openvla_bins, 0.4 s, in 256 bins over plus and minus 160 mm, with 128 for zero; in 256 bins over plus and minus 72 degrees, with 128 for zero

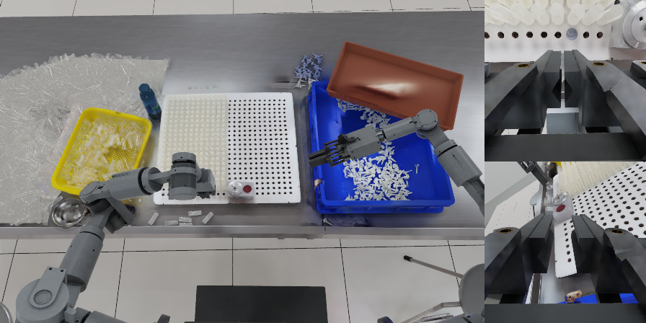R 229 -5 1191, -88 34 32, 7 -58 81, 17. L -120 107 1220, 6 32 94, 100 -4 -5, 2. Camera 1271, -2 -42 -91

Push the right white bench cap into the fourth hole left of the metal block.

206 105 131 110 160 140 60 125 124 138 129 129 129 0
